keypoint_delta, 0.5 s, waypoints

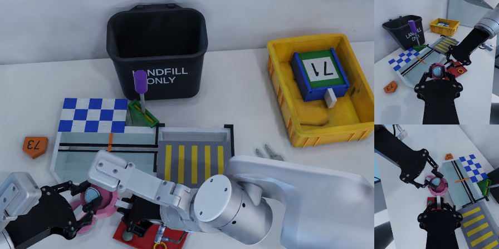R -101 660 229, -62 73 28, 32 -9 94, 10. L -161 624 236, 70 37 62, 65 4 -76, 27. Camera 744, 0 86 51, 100 0 0

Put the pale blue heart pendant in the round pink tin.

R492502500503499510497500491 L500509500481499521517501480
